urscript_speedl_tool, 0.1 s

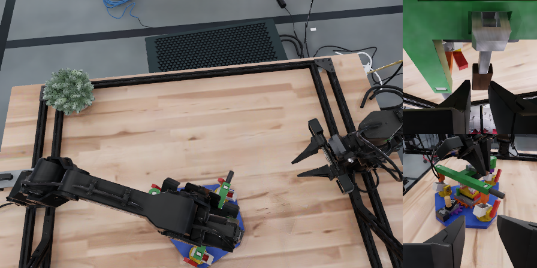R 221 697 226, -90 33 -29, -30 0 95, 29. L 0 749 185, 24 79 56, -92 1 39, 14. Camera 884, -1 91 41, 100 2 0

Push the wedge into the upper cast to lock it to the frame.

speedl(in_tool([0.000, 0.000, 0.000, 0.00, 0.00, 0.00]), a=5) # right
rq_move(163) # right
speedl(in_tool([0.007, 0.004, -0.005, 0.00, 0.00, 0.00]), a=5) # left
rq_move(255) # left
